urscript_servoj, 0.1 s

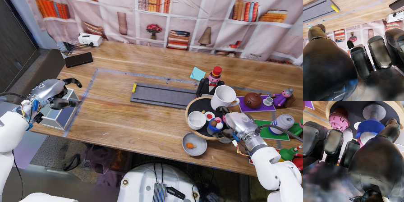R joints -97 -50 12 -148 -43 -22 22, 412 -185 187, 28 54 -79, -96 10 -27, 89, tips 32 -117 242, 30 -227 240, 36 -145 142, 59 -145 137, 72 -151 118. L joints 93 24 -47 -130 22 -19 -31, 403 383 271, 38 -40 -83, 91 31 27, 58, tips -50 140 227, -49 210 224, -21 160 127, 2 159 126, 18 171 111. Camera 30 28 884, 54 9 -84, 16 -99 0
servoj([-1.6969, -0.8680, 0.2118, -2.5837, -0.7573, -0.3833, 0.3764]) # right
rq_move(12) # right
set_thumb([0.032, -0.117, 0.242]) # right
set_index([0.030, -0.227, 0.240]) # right
set_middle([0.036, -0.145, 0.142]) # right
set_ring([0.059, -0.145, 0.137]) # right
set_little([0.072, -0.151, 0.118]) # right
servoj([1.6292, 0.4127, -0.8243, -2.2662, 0.3911, -0.3259, -0.5360]) # left
rq_move(97) # left
set_thumb([-0.050, 0.140, 0.227]) # left
set_index([-0.049, 0.210, 0.224]) # left
set_middle([-0.021, 0.160, 0.127]) # left
set_ring([0.002, 0.159, 0.126]) # left
set_little([0.018, 0.171, 0.111]) # left

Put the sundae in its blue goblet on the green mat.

servoj([-1.6953, -0.8735, 0.1978, -2.5761, -0.7647, -0.3804, 0.3757]) # right
rq_move(16) # right
rq_move(92) # left
